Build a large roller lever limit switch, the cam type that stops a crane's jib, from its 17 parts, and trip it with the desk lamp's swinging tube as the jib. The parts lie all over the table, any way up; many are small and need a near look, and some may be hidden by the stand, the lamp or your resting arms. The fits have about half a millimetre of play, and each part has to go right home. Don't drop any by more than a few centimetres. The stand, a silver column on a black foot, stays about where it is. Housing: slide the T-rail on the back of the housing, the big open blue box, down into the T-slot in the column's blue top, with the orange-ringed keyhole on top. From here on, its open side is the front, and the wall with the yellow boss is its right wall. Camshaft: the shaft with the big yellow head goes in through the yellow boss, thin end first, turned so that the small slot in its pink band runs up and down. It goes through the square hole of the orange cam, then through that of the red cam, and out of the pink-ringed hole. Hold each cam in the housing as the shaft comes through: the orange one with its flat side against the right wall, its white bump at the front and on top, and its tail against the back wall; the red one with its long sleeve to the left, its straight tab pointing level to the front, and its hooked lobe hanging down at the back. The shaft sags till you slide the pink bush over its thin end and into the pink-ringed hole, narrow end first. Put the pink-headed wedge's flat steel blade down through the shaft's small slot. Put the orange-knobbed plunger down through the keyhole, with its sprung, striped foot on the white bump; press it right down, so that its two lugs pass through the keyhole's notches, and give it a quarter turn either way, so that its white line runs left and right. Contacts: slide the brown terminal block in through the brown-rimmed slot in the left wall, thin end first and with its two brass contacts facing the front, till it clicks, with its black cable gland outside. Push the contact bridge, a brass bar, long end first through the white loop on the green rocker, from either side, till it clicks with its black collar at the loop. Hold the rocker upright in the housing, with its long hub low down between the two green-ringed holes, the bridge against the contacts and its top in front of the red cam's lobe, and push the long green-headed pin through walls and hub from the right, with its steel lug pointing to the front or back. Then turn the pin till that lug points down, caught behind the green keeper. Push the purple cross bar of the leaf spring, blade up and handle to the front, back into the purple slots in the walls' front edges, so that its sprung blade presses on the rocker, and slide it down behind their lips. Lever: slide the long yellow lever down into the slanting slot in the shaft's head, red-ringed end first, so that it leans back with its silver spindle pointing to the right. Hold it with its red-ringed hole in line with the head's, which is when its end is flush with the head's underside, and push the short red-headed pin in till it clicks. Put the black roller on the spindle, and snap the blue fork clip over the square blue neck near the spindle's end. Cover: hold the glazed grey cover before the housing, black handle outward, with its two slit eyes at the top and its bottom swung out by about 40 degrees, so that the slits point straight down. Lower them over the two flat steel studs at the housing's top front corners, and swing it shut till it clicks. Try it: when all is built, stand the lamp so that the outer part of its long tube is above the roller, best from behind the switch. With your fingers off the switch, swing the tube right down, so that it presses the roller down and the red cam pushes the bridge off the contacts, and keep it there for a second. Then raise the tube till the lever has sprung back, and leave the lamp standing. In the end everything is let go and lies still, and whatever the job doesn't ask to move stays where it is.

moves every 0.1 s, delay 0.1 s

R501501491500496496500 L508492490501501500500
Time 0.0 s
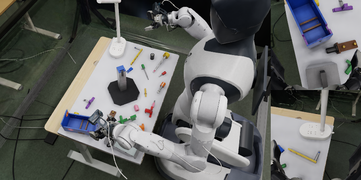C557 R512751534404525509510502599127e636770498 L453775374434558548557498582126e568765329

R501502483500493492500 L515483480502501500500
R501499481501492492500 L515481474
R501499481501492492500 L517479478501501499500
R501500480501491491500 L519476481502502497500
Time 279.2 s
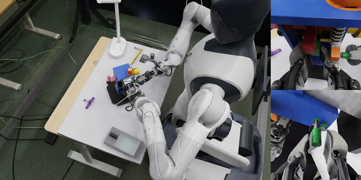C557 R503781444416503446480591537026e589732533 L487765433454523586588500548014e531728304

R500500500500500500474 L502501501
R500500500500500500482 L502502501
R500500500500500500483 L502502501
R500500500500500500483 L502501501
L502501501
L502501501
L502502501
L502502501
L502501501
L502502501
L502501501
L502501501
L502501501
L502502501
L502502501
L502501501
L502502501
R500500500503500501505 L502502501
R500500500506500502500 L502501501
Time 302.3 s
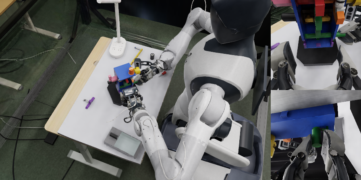C557 R499780442420501440510599488017e597741531 L491769420464521591593499537079e536718297

hold
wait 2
R499500500500500499514
R499500500500500499512
R500500500500500500509
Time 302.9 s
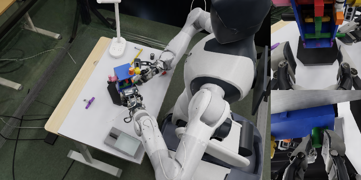C557 R499780442420501440510599488023e596741531 L491769420464521591593499537079e536718297

R502502499
R502502499
R502503499
R502503499
R501502499
R501502499
R502502499
R502503499
R502503499
R502502499
R502503499
R502503499
R502503499
R502503499
R502503499
R501502499
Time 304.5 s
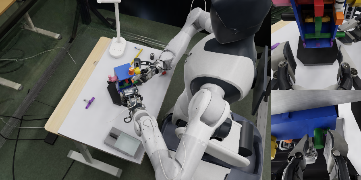C557 R498780442420501440510599488027e596741531 L491769420464521591593499537079e536718297

hold
hold
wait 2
L489509494499496500460
L478518489498492499460
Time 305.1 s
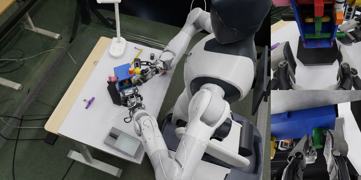C557 R499780442420501440510599488027e596741531 L490769420463521591593500538074e536718297

L473524486497491498469
L483515491498494499488
L482515493498493499500
L476519493498491497500
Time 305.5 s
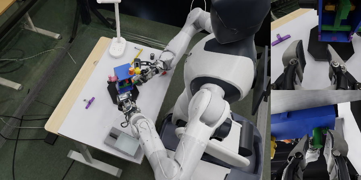C557 R499780442420501440510599488027e596741531 L481776415453524585587500548039e536721298

L471523491497489497500
L481514495498493499500
L481513498498493498500
L473518497497490497500
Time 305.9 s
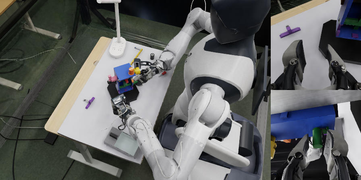C557 R499780442420501440510599488027e596741531 L472783413445529578582499558039e535725301

L469520496497488497500
L469520499496488496500
L468520502496487495500
L472515504497489496500e495522519
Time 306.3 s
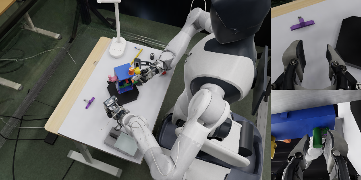C557 R499780442420501440510599488027e596741531 L460791411434536566571499571039e532732306

L474514507497489495500e494522522
L474513508496488495500
L477510511497490496500
L487504508499495498500
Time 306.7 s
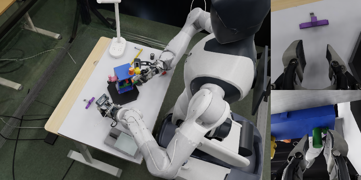C557 R499780442420501440510599488027e596741531 L449798414427545551557499582039e529740315

L491503508498496498500
L490503509498495497500
L491501513499495498500
L492502509498496498500
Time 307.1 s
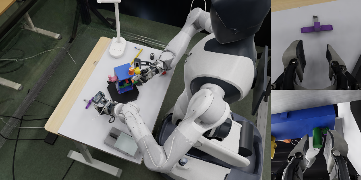C557 R499780442420501440510599488027e596741531 L445799416425548546552499586039e527742320

L495502508498497498500
L495501506
L496502507500498499500
L496502506499498498500
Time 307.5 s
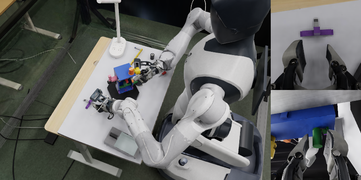C557 R499780442420501440510599488027e596741531 L443799418424551542548500588039e525743325

L496501507499498498500
L496500505
L499501503
L501502501
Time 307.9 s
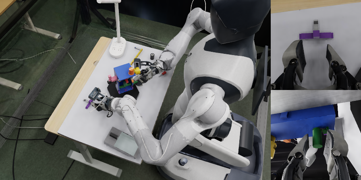C557 R499780442420501440510599488027e596741531 L441799420424552539546500589039e523744328

L501502501
L501501502
L501501502
L502501502
L501501501
L501501501
L501501501
L501501501
L501501501
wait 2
L494506505500499500492
L487511509500499500492
L484511509500500500494
L483509507
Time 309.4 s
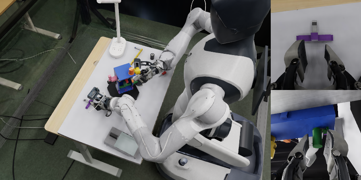C557 R499780442420501440510599488027e596741531 L438803423425553539546499589032e522745332

L486507505
L490505504
L493503502
L495502502
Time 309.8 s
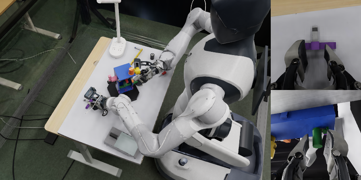C557 R499780442420501440510599488027e596741531 L434806424424553539546500589031e521746336

L498500501
hold
L500499500500500500469
L499500500500500500469
